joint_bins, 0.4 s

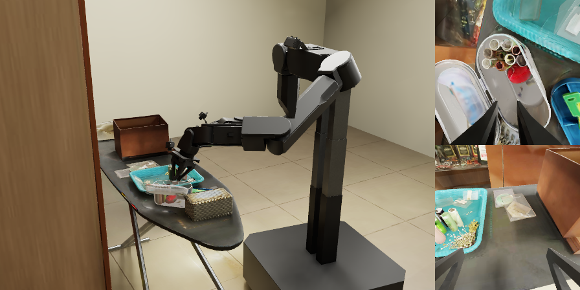R joints 3 5 -2 -104 -6 -1 32, 449 -239 107, 93 -2 -36, -3 -100 -2, 99. L joints 59 -17 -61 55 31 -24 -64, 620 121 108, 41 -2 -91, -80 -49 -35, 23. Camera 1033 1686 823, -32 -88 -34, -94 34 0

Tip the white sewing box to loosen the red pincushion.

128 128 128 128 128 128 128 253 114 129 148 141 135 177 111 59
